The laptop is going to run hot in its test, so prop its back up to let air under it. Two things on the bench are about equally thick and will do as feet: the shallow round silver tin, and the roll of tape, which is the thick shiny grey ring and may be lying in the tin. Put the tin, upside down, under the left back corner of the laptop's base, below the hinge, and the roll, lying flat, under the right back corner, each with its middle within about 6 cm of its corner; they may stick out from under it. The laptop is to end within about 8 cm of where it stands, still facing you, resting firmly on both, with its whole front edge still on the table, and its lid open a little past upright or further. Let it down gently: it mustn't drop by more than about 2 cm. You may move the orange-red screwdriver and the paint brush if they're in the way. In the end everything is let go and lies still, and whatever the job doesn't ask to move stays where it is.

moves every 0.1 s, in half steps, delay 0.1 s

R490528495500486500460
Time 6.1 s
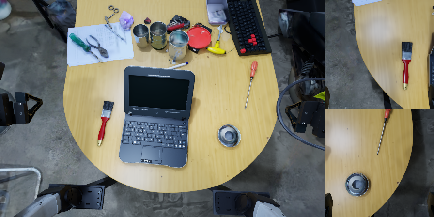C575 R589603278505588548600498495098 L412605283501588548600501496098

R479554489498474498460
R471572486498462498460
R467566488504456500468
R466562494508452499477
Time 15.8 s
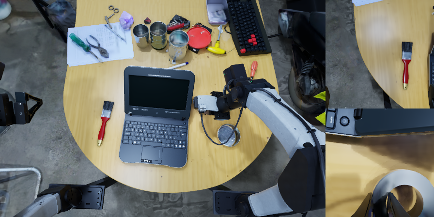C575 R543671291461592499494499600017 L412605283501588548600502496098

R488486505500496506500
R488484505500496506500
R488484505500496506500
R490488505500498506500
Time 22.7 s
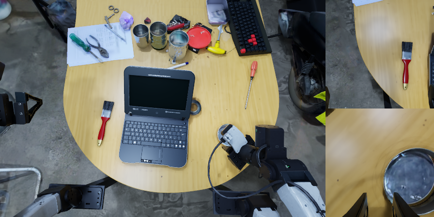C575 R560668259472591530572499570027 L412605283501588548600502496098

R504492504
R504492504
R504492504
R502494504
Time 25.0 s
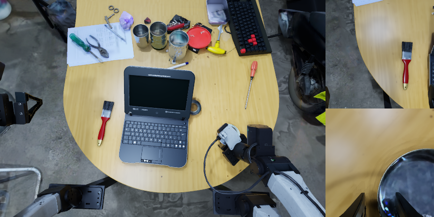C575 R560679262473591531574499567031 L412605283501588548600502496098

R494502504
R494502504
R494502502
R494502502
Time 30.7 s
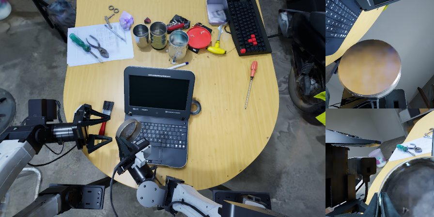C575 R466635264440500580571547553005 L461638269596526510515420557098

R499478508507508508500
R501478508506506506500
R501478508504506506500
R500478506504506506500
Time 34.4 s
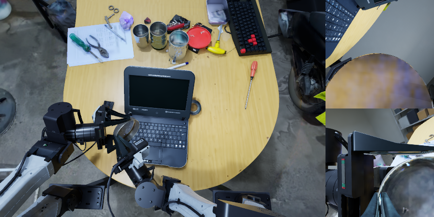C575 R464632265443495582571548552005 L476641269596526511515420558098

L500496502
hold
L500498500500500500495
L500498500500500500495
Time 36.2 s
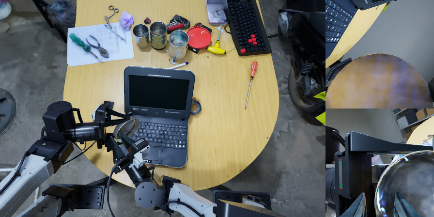C575 R465632265444496582571548551031 L476640270596526511515419557092

R500496500
R509494491 L500504498
R517492481
R532492466
R545494451
R553498462500500500500
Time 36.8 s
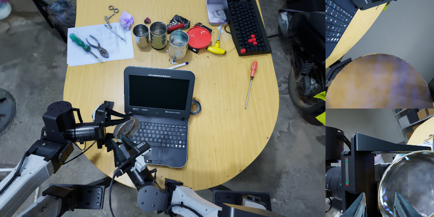C575 R467631262442496581570548552031 L476640270596526511515419557092

R557498478498500500500
R568504503494496498500 L496504500502502500500
R575510517490490497500 L492506503506502502500
R582522526485484493500 L481514511522510504500
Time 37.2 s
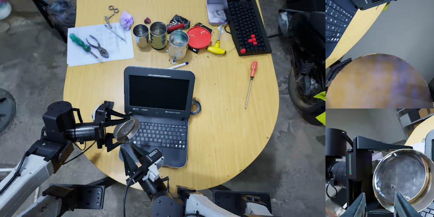C575 R476630258440497580570548553031 L476640270596526511515419557092

R578530526483480489500 L469520520535516509500
R572538519481476487500 L462520529545520511500
R567544515481474485500 L462516525551524510500
R565548513479472484500 L463518517553528510500
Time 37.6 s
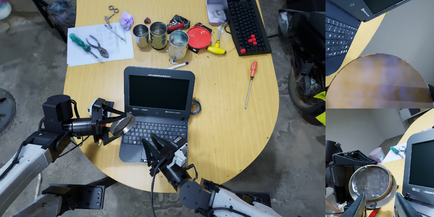C575 R491630264437502577568550554031 L471643275595530511522413543092

R565552509479470484500 L463522511553530510500
R563552507477468484500 L463522511553530508500
R558556504477468482500 L463520509553530508500
R554558502475466482500 L465518509553530508500
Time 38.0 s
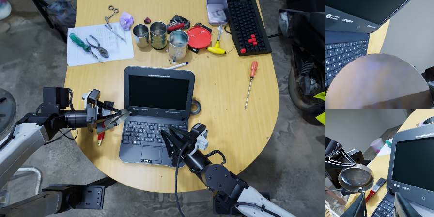C575 R505632271431510572566551555031 L464648281593535509533407516092

R550560500475464482500 L465516509553528508500
R548562498475464482500 L465520511551528508500
R542558497477462482500 L463524513551528510500
R536548497479462484500 L463528517549528510500
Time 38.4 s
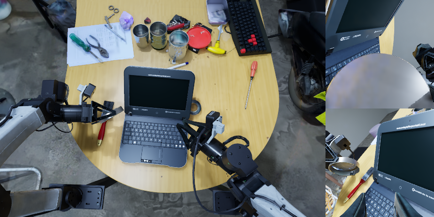C575 R517637276427522564564554555031 L458650285592538507538409486092

R532532502481462487500 L463528517549530510500
R533532512483458491500 L465528513545528509500
R539540517483454491500 L469526510541526509500
R540546525481448493500 L469526508539526509500
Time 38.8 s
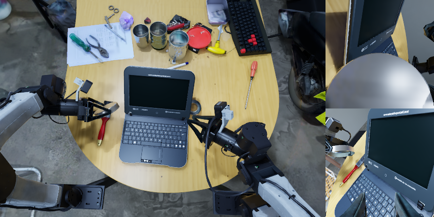C575 R525642281421532553561555557031 L453655290591541506540418459092

R534546526484444495500 L471526512539526509500
R524546526484440497500 L469528516539526509500
R520550523482438497500 L471530516539528507500
R516554521478438500500 L477530516541528509500
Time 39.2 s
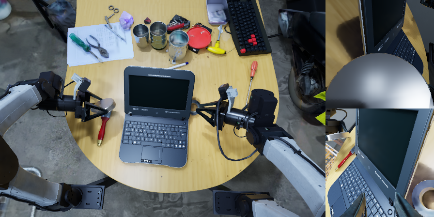C575 R533648292415541532551557564031 L448659295589545505538433436092

R517556517474440500500 L481530515541528509500
R514550501474448502500 L487530517541528507500
R513540485474456504500 L490532523543530507500
R505522462476470506500 L500534530543530507500
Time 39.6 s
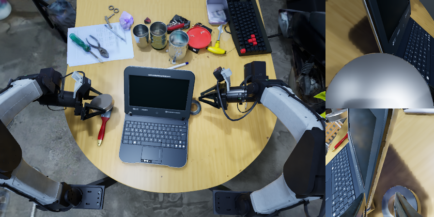C575 R537656304412546508537558573031 L445662300587549504531452418092

R499510456478482508500 L508536531543532507500
R497506458480492507500 L520534533542530505500
R498506472484496507500 L530532530538530505500
R499506480486498507500 L528526520530524504500
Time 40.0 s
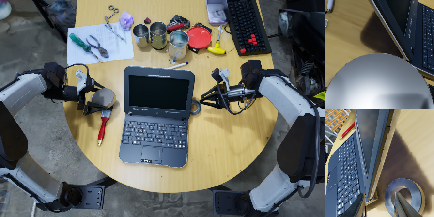C575 R537657301411546497530561573031 L446667306586551504520474406092

R499508482486500507500 L523522518524520502500
R497508486486500507500 L517520517520516503500
R497506492490500505500 L517520515516514501500
R500504494492500503500 L517520509512512501500
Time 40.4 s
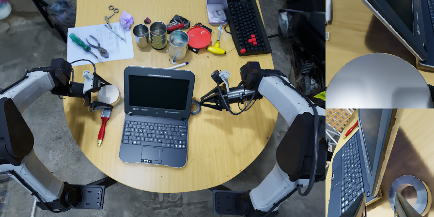C575 R537657300411545495528564571031 L450669310585553504511490401092

L517520507510512501500
L512518505506510500500
R500498504 L511518507506508500500
R500498504 L513518507506508500500
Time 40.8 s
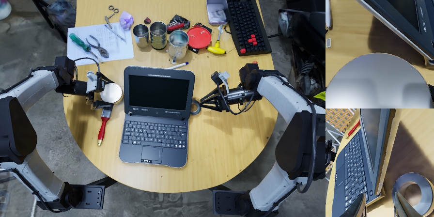C575 R537658299410544493527567569031 L452670312584553504506498400092

L510516503504508500500
L508514499
L504514496
L502514494494502498500
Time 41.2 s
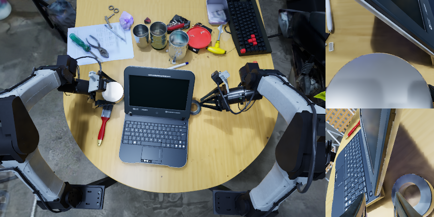C575 R537657299410544494527566570031 L453670314584554504503503400092

L502512494492502499500
L501512492492502499500
L501510492492500499500
L503506490492500499500
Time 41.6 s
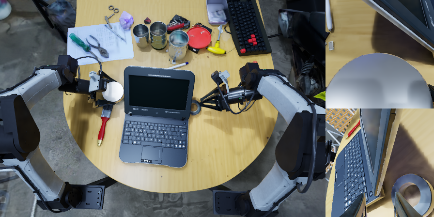C575 R537657299410544494527566570031 L453672314584554504503503400092

L501502492
L502500494
L502500496
hold
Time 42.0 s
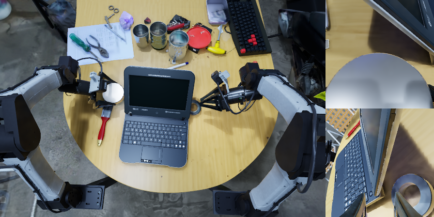C575 R537657299410544494527566570031 L453672313584554502503500400092

hold
hold
L522508500
L538514499
L540516497
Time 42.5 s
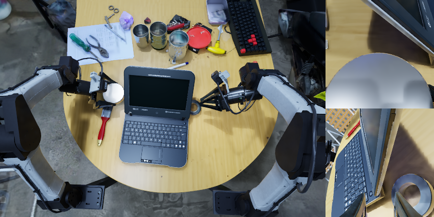C575 R537657299410544494527566570031 L453672313584554502502500400092

L536518497
L524516504
L521514507
L517510507
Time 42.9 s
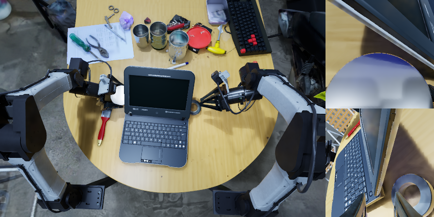C575 R537657299410544494527566570031 L461675311584554500501499400092

L512512505
L510514503
L504514502
L500518500
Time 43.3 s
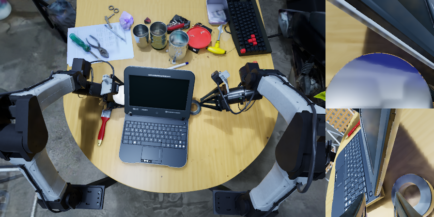C575 R537657299410544494527566570031 L463677312584554501501500400092

L500522500
L500522500
L500516498
L500510498
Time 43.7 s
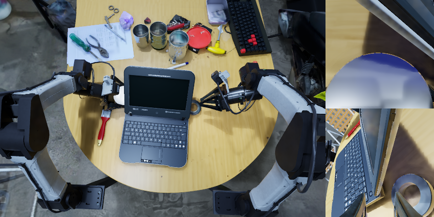C575 R537657299410544494527566570031 L463679312584554501502500400092

L500506498
L500506498
L500506498
hold
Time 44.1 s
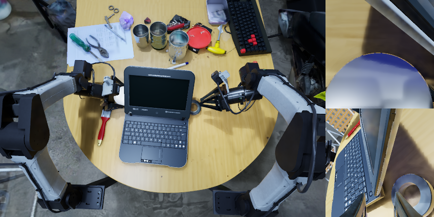C575 R537657299410544494527566570031 L463680312584554502502500400092

hold
hold
hold
hold
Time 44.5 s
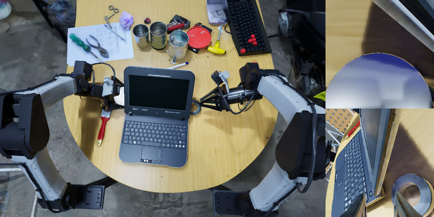C575 R537657299410544494527566570031 L463680312584554502503500400092

hold
L500498500500502500514
L500498500500502500507
L500498500500502500506
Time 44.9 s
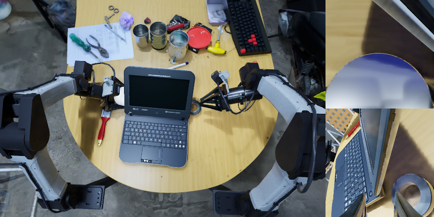C575 R537657299410544494527566570031 L463680312584554502503500400095

hold
hold
hold
L494490502
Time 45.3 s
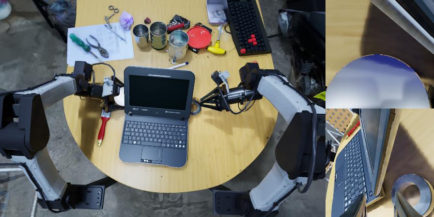C575 R537657299410544494527566570031 L463680312584554501502499400097

L488482503
L476468502
L468456500
L452438502
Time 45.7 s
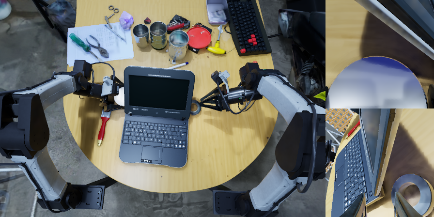C575 R537657299410544494527566570031 L462679312584554500501499400097

L442424498
L453422493500498498500
L469426486496496498500
L489436481482490497500
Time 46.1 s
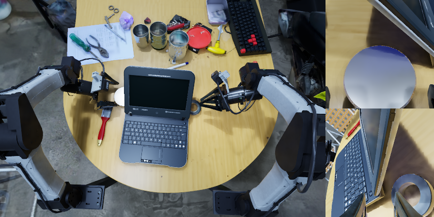C575 R537657299410544494527566570031 L454673312584554501503497400097

L497444482469484494500
L501450486459478493500
L503452488455474491500
L503452486451472492500
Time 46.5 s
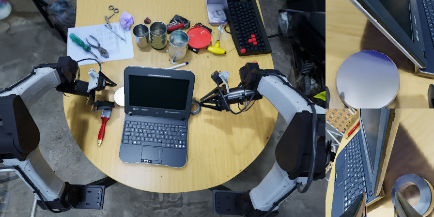C575 R537657299410544494527566570031 L454669309585552498508482402097

L503452486451470492500
L505450486449470492500
L505450484449470492500
L505454480447470492500
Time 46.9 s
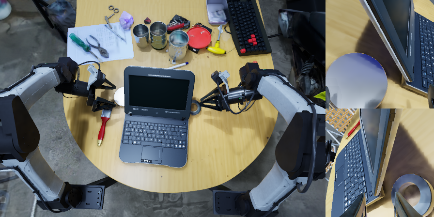C575 R537657299410544494527566570031 L455666308587548496519459411097

L506458475447470492500
L505462482459476493500
L501466488474482496500
L500470494488490497500
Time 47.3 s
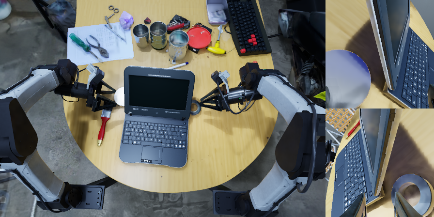C575 R537657299410544494527566570031 L456664305589545496527440425097

L500474494494494498500
L498476494
L498476494
L498478494
